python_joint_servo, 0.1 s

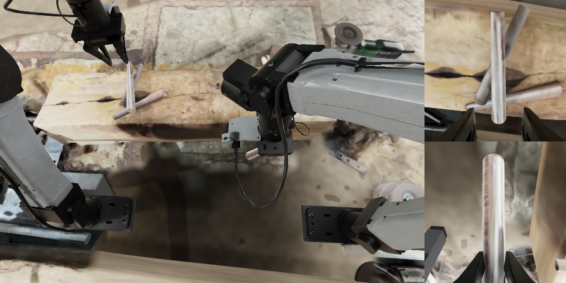R joints 49 102 67 -68 4 -41, 177 -124 60, -9 -21 -97, 100 1 -9, 17. L joints -6 125 110 -87 3 -17, 369 265 106, -21 -4 -98, 21 -98 -1, 38. Camera 47 2 533, 27 3 -96, 4 -100 -2
right.servo_j([0.857, 1.778, 1.165, -1.178, 0.076, -0.723])
right.gripper.move(0.017)
left.servo_j([-0.097, 2.178, 1.920, -1.524, 0.055, -0.302])
left.gripper.move(0.038)

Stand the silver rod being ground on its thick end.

right.servo_j([0.977, 1.942, 1.264, -1.294, 0.204, -0.538])
right.gripper.move(0.000)
left.gripper.move(0.037)
